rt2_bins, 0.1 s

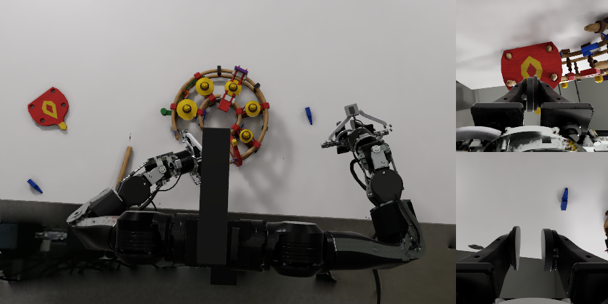R 319 -299 127, 58 14 -80, -27 96 -4, 25. L 233 24 74, 42 -74 -53, 90 40 16, 0. Camera 10 -17 1560, 15 1 -99, 7 -100 0

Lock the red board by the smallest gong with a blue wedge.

0 134 138 116 132 116 130 177 128 128 128 128 128 128 255
